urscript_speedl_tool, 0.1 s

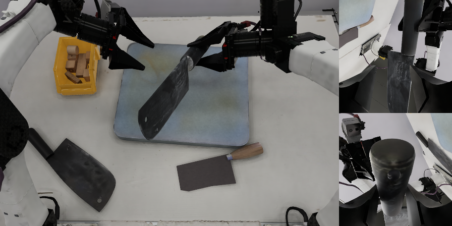R 48 506 401, -93 32 20, 17 82 -55, 40. L -73 483 383, 88 47 0, 44 -81 38, 58. Camera 736, -2 90 43, 100 3 0

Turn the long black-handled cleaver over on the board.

speedl(in_tool([0.003, 0.058, -0.049, -0.29, 0.35, 0.28]), a=5) # right
rq_move(255) # right
speedl(in_tool([0.003, -0.136, -0.037, 0.36, 0.24, -0.16]), a=5) # left
rq_move(97) # left
